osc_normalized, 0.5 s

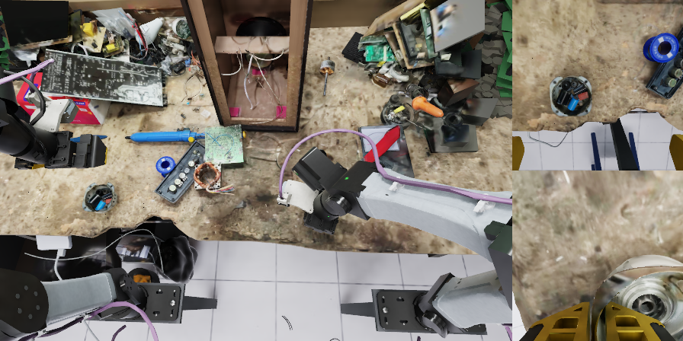R 195 -85 31, 6 21 -98, 94 -33 -1, 6. L 258 399 209, 22 -1 -97, 2 -100 2, 93. Camera 0 -6 726, 41 7 -91, 3 -100 -7

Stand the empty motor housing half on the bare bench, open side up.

[-0.029, -0.003, -0.048, 0.010, 0.011, 0.022, 1.00, 0.000, 0.000, 0.000, 0.000, 0.000, 0.000, -1.00]
